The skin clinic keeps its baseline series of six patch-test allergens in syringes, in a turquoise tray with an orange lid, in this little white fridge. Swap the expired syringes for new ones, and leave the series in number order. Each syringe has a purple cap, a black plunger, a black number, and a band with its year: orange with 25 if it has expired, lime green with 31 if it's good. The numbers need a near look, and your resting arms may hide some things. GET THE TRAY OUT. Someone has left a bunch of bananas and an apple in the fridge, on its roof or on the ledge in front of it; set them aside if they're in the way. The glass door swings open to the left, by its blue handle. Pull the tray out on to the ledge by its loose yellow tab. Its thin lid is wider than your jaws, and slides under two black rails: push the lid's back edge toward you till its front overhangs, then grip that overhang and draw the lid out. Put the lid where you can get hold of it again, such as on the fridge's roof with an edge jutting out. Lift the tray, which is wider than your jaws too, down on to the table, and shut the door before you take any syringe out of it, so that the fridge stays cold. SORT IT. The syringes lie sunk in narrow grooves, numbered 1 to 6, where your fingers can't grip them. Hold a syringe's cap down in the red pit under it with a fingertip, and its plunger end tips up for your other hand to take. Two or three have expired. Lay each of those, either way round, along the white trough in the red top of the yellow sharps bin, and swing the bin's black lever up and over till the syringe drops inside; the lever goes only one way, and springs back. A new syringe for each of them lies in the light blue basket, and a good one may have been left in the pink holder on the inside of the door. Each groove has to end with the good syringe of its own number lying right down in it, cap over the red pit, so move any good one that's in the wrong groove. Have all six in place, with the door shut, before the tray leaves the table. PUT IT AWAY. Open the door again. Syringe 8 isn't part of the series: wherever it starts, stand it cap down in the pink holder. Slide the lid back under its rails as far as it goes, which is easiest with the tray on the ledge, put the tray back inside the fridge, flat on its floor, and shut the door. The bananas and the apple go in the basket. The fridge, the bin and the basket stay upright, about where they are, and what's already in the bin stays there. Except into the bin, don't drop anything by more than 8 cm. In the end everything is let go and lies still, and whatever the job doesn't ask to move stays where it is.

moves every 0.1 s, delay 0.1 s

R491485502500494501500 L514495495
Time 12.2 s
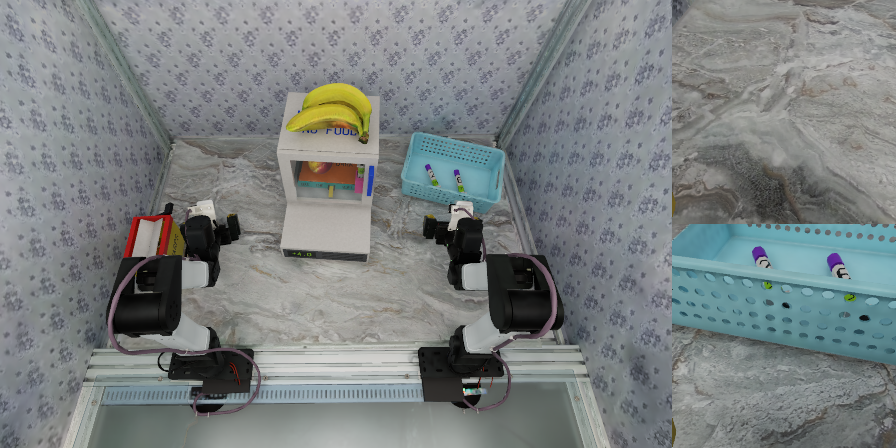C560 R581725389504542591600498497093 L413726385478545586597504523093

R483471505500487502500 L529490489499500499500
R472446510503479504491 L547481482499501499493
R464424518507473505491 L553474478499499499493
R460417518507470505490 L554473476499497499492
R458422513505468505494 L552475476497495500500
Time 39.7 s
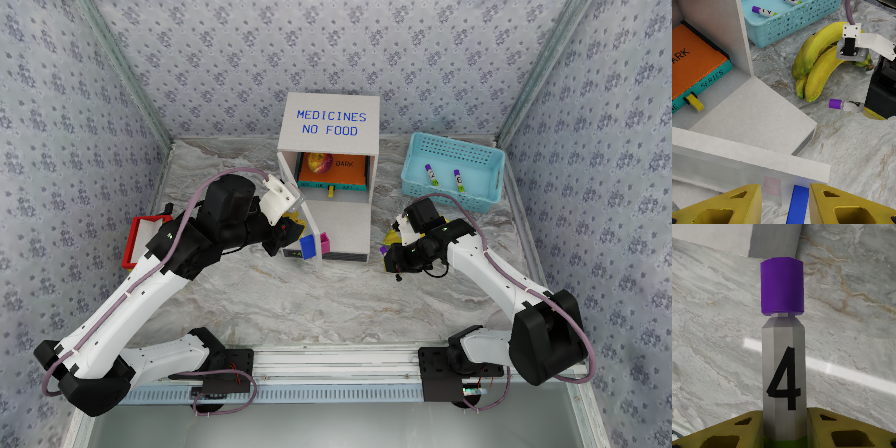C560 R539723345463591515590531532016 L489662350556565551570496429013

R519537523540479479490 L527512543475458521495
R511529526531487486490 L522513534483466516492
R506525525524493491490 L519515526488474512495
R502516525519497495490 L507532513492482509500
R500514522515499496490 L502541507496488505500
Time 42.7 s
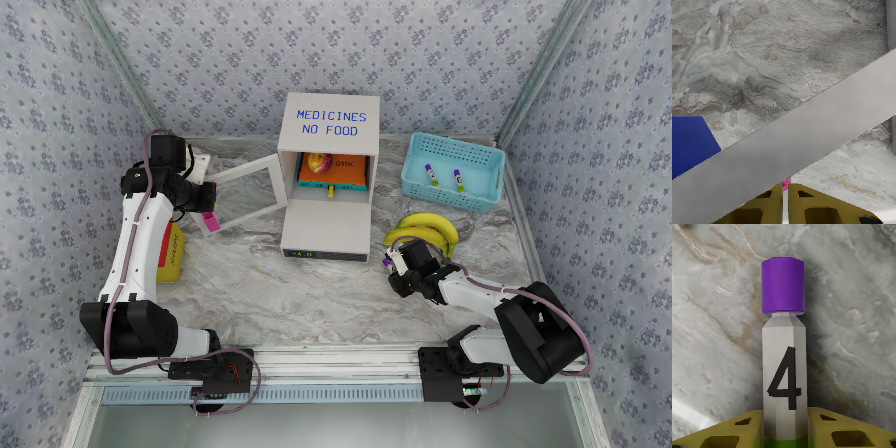C560 R545744349474588540584500555016 L425685372504589546600499493000

L500490517506500500500
L500490517506500500500
L500490516506500500500
L500492514505500500500
L500495510504500500500
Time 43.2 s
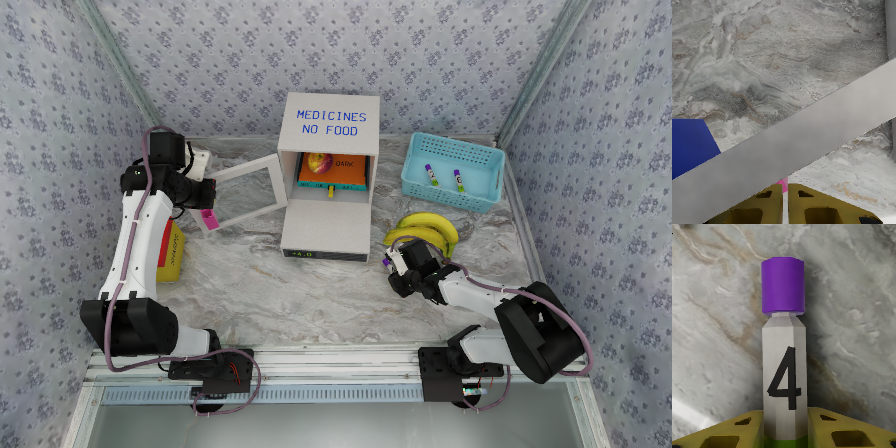C560 R545744349474588540584500555016 L425683375504587549600500493000

L500497506
L500499503
hold
hold
hold
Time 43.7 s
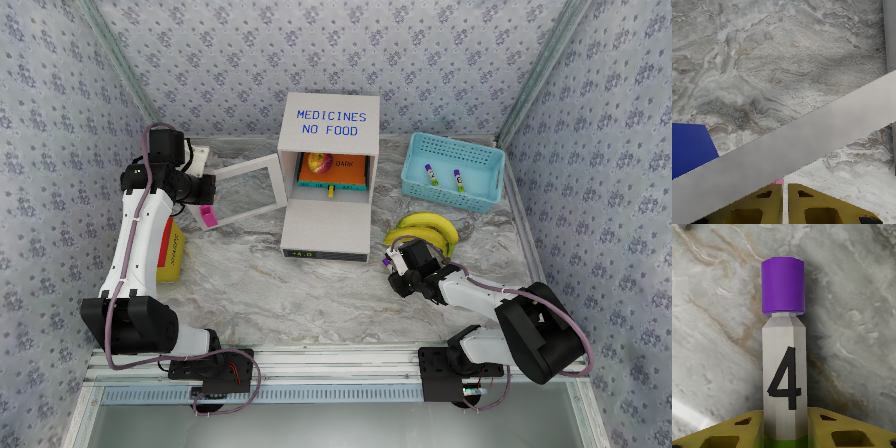C560 R545744349474588540584500555016 L424683377503586551600500493000

hold
R500500500499500500515
R500500500499500500515
R500500500499500500513
hold
R501486498499501499500
R501471497
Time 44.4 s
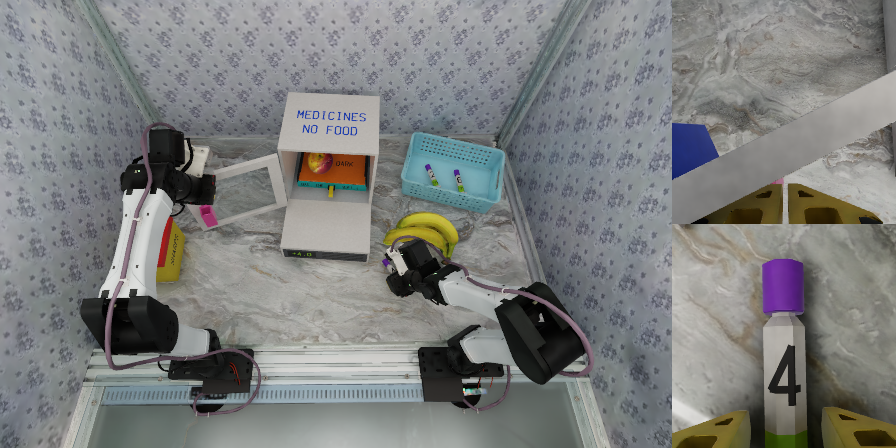C560 R545744349475589539584500555029 L425683377503586551600500493000

R493450511504508501500
R484435525510514503500
R476436536513520504500
R475442541515525503500
R469452549517526504505
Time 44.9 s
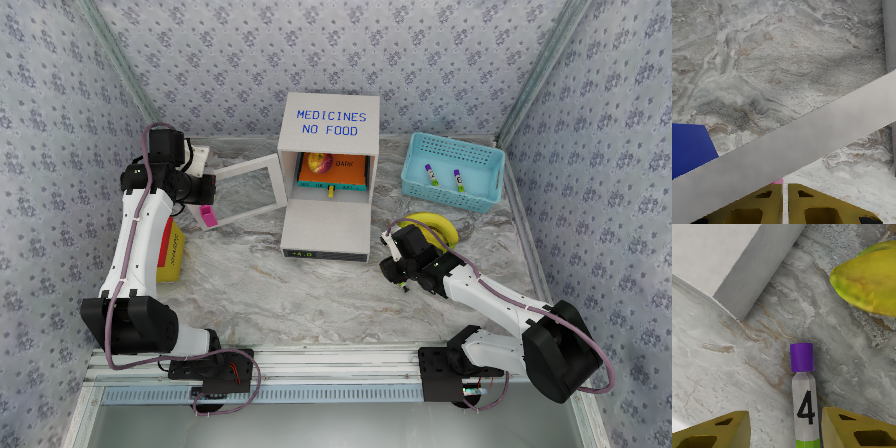C560 R536721356473581551588499548029 L425683377504586551600500493000

R463461556519527504505
R458467562520527505500
R452466567523527508500
R449468570526527510500
R449471569527526510500
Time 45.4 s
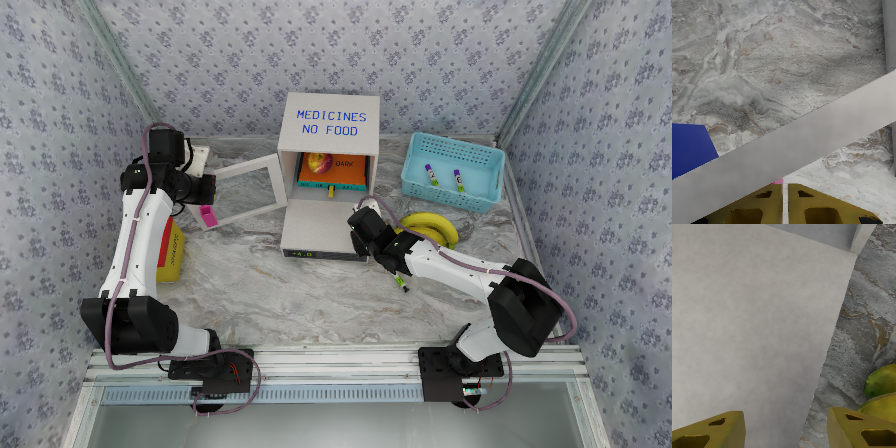C560 R517713373486571569596494526034 L425683377504586551600500493000

R453483563525525510505
R457491558524523510505
R467502547520520509500
R474510539518518507500
R482509530515515506500
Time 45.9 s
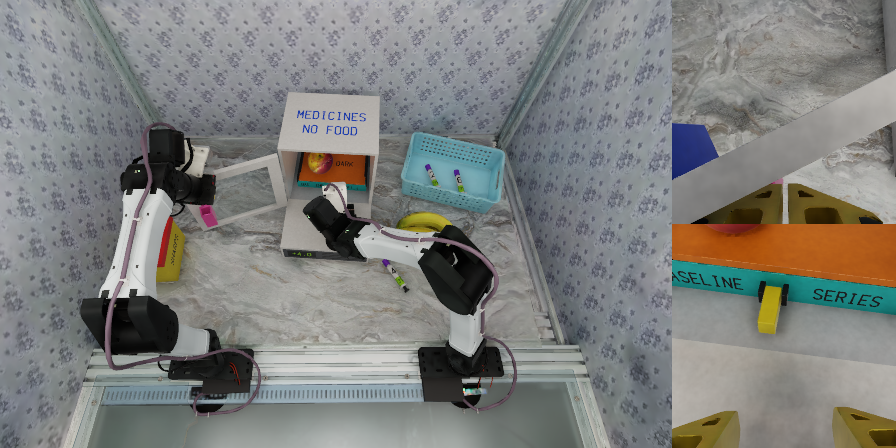C560 R499718391498555584600495505038 L425683377504586551600500493000

R485506525513512506500
R490498518511510506500
R494492514509508505500
R496491511508507505500
R496493510507506504500
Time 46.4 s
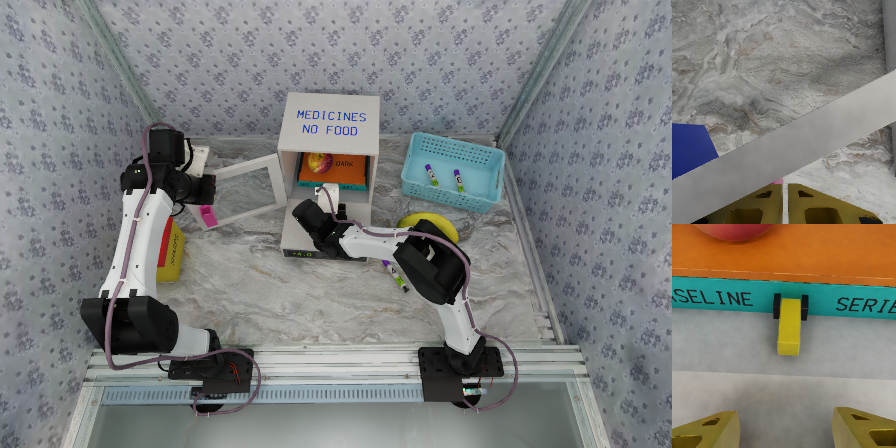C560 R496720394501550586600497500038 L425683377504586551600500493000

R497494509506505504500
R497495508506505503500
R498497507505504502500
R499499504503503501500
R500500502
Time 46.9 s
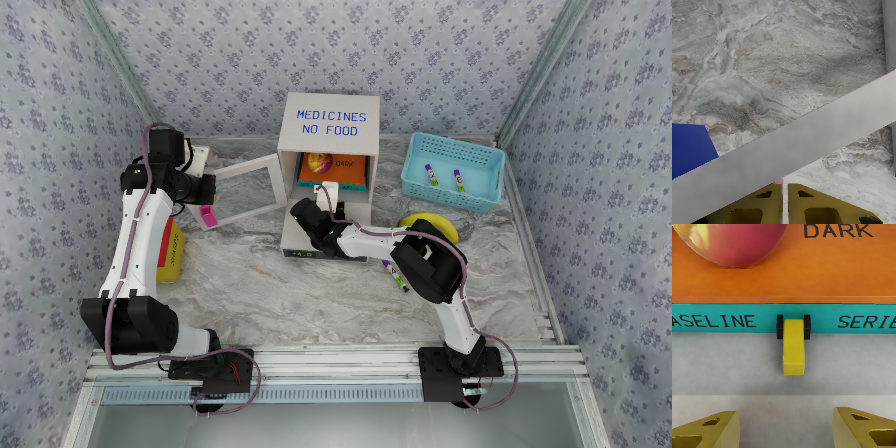C560 R495719396503546589600500496038 L425683377504586551600500493000

hold
hold
hold
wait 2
R501504509
R502508519
